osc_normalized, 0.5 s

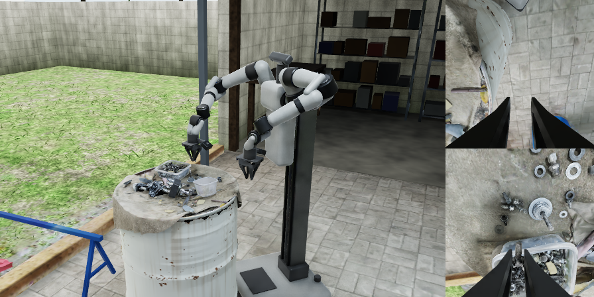R 432 -50 107, 1 -1 -100, 84 54 0, 12. L 277 294 131, 0 1 -100, -59 81 1, 21. Camera 896 1711 823, -31 -89 -34, -94 33 0

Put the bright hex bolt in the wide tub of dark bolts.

[0.283, -0.265, 0.043, -0.005, -0.002, 0.010, 1.00, 0.000, 0.000, 0.000, 0.000, 0.000, 0.000, 0.54]
